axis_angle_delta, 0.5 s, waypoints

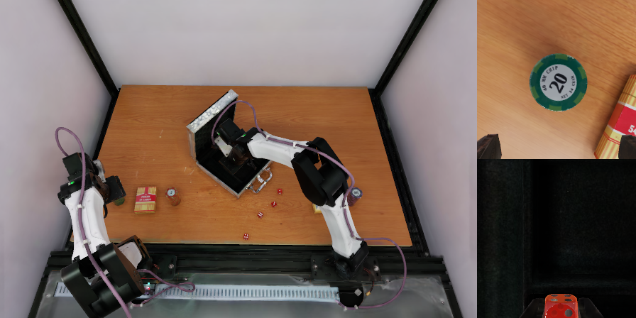R 349 47 39, 23 27 -93, 76 -65 0, 14. L 194 419 117, 36 19 -91, 48 -88 1, 58. Camera -175 4 934, 52 1 -85, 1 -100 -1

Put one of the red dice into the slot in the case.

right position: -0.1 -0.1 -0.2; rotation: -0.48 0.68 -0.56 0.3; gripper: 2.7
left position: 0.0 0.0 0.0; gripper: 5.9
